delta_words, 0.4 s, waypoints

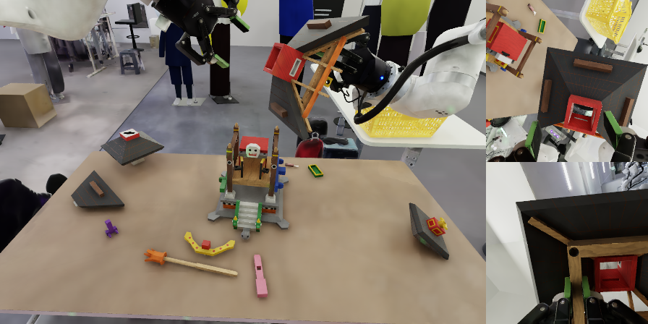R 169 124 600, -91 -41 -13, -37 90 -22, 15. L -11 122 580, 75 63 21, 45 -71 53, 82. Camera 577, 1 57 82, 100 -2 0

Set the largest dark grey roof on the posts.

R left 13 up 21 near 6 tipnear 2 cw 1 tipleft 6 close 14 L right 18 up 17 near 8 tipaway 9 cw 2 tipright 1 open 1
